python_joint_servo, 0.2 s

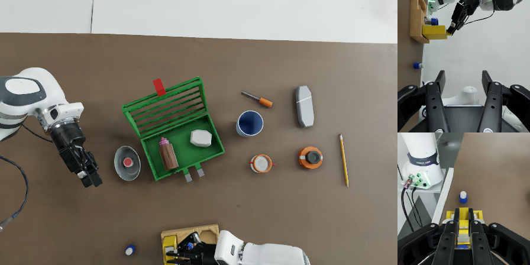R joints 55 -17 -2 -154 100 145 -129, 226 51 144, -11 84 -53, 99 13 0, 15. L joints 8 38 -11 -88 -41 48 52, 419 256 194, -84 -54 1, 1 0 100, 60. Camera 449 0 875, 16 -2 -99, 2 -100 2
right.servo_j([0.962, -0.295, -0.039, -2.687, 1.743, 2.530, -2.247])
right.gripper.move(0.015)
left.servo_j([0.132, 0.666, -0.189, -1.544, -0.718, 0.839, 0.911])
left.gripper.move(0.060)

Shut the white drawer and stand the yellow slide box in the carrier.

right.servo_j([0.961, -0.263, -0.042, -2.686, 1.786, 2.521, -2.304])
right.gripper.move(0.000)
